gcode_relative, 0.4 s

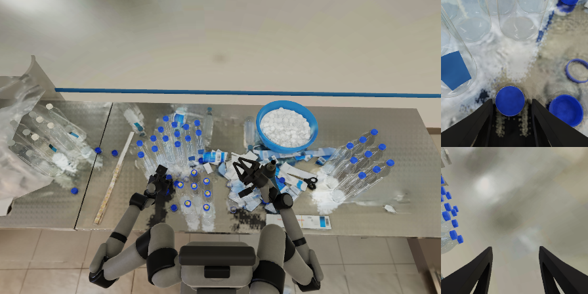R 387 -80 310, 53 77 34, -4 -38 92, 46. L 440 253 15, 67 -37 -64, -48 -88 0, 39. Camera -90 3 1229, 51 -1 -86, 1 -100 2

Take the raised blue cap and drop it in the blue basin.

T1 G91 G1 X0.0 Y0.0 Z0.0 A0.0 B0.0 C0.0 S45.4
T2 G91 G1 X6.7 Y-3.2 Z-2.9 A0.0 B0.0 C0.0 S39.5
